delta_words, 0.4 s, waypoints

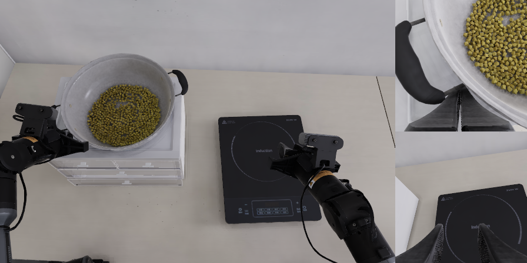R 217 654 277, -18 60 78, 97 25 4, 33. L -308 649 307, 12 79 60, 99 -5 -13, 0. Camera 935, 0 90 44, 100 0 0

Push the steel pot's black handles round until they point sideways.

R left 59 up 21 away 31 tipnear 5 ccw 2 tipleft 1 close 1 L left 28 up 2 away 36 tipaway 1 ccw 6 tipleft 1
